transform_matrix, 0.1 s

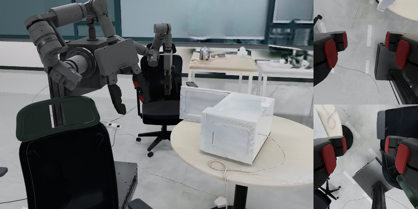R 415 -417 384, 28 2 -96, -66 -72 -21, 106. L 463 435 198, 1 0 -100, -1 -100 0, 106. Base. Camera 732 -1643 847, -16 93 -34, 99 17 0
right matrix: 0.694 -0.664 0.279 0.415 -0.696 -0.718 0.020 -0.417 0.187 -0.208 -0.960 0.384; gripper: 0.106
left matrix: 1.000 -0.006 0.010 0.463 -0.006 -1.000 0.000 0.435 0.010 0.000 -1.000 0.198; gripper: 0.106
base: 0.000 0.000 0.000

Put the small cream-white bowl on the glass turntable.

right matrix: 0.694 -0.663 0.279 0.415 -0.695 -0.719 0.021 -0.417 0.187 -0.209 -0.960 0.384
left matrix: 1.000 -0.007 0.009 0.463 -0.007 -1.000 -0.001 0.435 0.009 0.001 -1.000 0.198
base: -0.001 -0.010 -0.004
